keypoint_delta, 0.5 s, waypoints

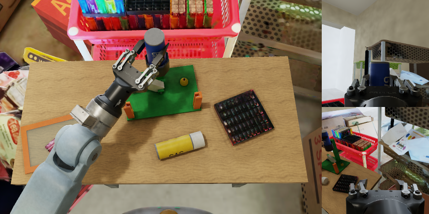R 515 492 170, -46 56 69, 84 2 55, 63. L -32 594 370, 62 -26 74, 77 -1 -64, 44. Camera 1364, -4 94 34, 100 4 0

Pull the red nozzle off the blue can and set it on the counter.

R452520510497503483465502483 L496412496468498526535495470
